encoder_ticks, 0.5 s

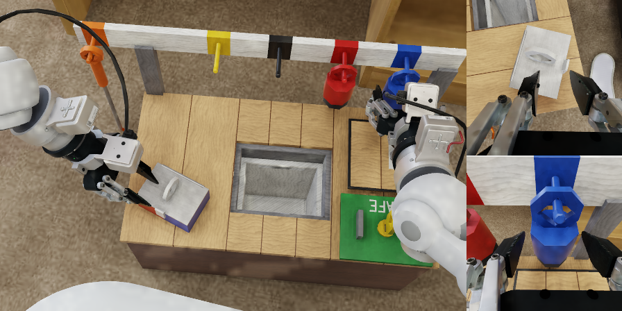R joints -11 40 -47 105 79 -8 46, 608 -159 348, 86 11 -50, 13 -99 0, 68. L joints 139 22 -79 -102 -42 4 45, 367 193 304, -4 -53 -85, -100 7 0, 38. Camera 90 -6 1184, 38 9 -92, 22 -97 0
1924,2498,1513,3246,2946,1958,2570,68,3630,2297,1152,887,1575,2094,2556,38

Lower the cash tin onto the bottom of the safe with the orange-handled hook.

1913,2450,1517,3322,2951,1957,2597,70,3610,2240,1145,879,1558,2083,2561,42
